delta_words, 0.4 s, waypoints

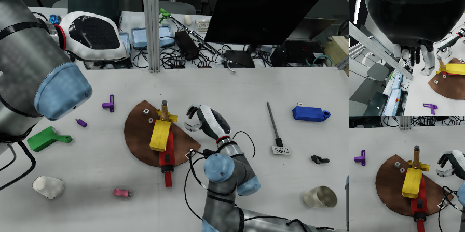R 93 718 407, -89 39 22, 23 -4 97, 33, tips -29 112 190, -30 159 192, -52 159 185, -19 106 114, -62 116 85. L -185 438 447, 0 100 -1, -79 0 -61, 41, tips -66 -100 179, -64 -161 181, -84 -159 173, -37 -102 119, -79 -117 77. Camera 844, 4 86 50, 100 -5 0

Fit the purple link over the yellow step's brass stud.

R right 0 open 7t500501500i500499500m500500500r500500500 L left 22 down 109 away 43 tipnear 9 ccw 21 tipright 8 close 3r500500500
